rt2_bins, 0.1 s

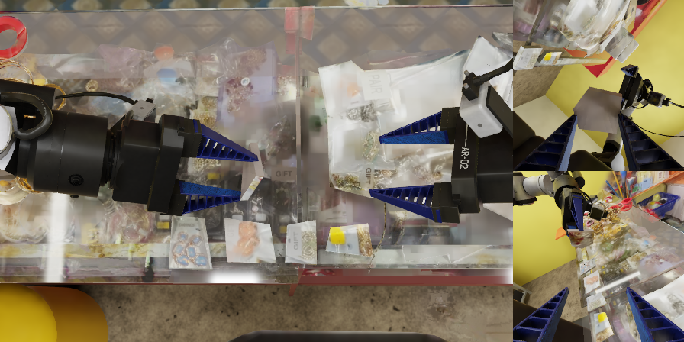R 331 -112 191, 8 93 -36, 90 -23 -38, 77. L 319 47 187, -2 -94 -34, 63 -28 73, 53. Camera 154 4 893, 24 4 -97, 0 -100 -4

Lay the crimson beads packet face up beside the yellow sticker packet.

0 128 129 129 132 129 128 64 128 125 128 125 129 128 163
